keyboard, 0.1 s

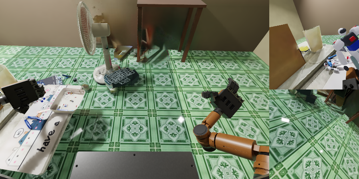R 518 638 567, -15 68 72, -99 -5 -16, 150, tips -94 -46 167, -184 -207 115, -161 -231 111, -37 -90 43, -19 -109 35. L -668 623 554, -65 55 53, 39 -35 85, 35, tips -96 72 151, -108 129 146, -80 140 139, -37 91 41, -19 109 34. Base. Camera 786, 0 73 69, 100 0 0

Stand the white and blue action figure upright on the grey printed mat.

L> a5 s3 e1 j2 x3
